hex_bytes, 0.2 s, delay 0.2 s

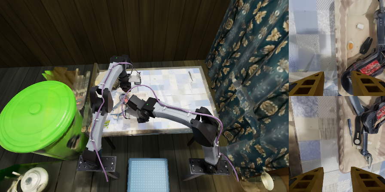R -30 827 401, -16 93 34, -8 -36 93, 35. L -115 833 600, 20 98 -5, 6 -7 -100, 34. Camera 926, -1 84 54, 100 1 0

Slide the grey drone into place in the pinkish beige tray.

80D8029217FC8027BDA357D68239347E07F87D5A21
